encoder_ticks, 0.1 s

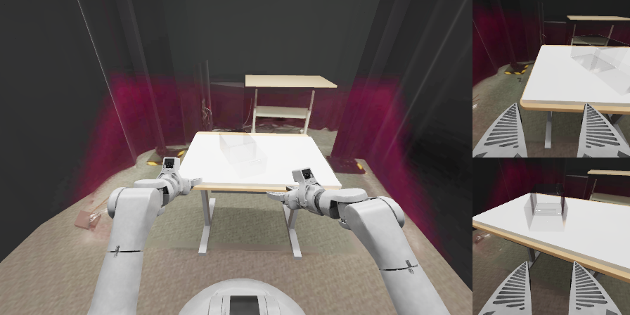R joints -76 -14 -4 -127 5 -63 17, 449 -145 64, 76 30 -57, 37 -93 0, 80. L joints 71 0 -1 -124 0 66 0, 496 237 82, 84 0 -55, 1 -100 0, 119. Base. Camera -116 26 597, 84 0 -55, 0 -100 0
1187,1886,2006,603,2102,1326,2241,80,2858,2052,2039,633,2046,2804,2043,119,0,0,2048

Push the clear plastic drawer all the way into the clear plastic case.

1187,1886,2006,603,2102,1326,2241,79,2858,2052,2039,633,2046,2804,2043,119,9,5,2048
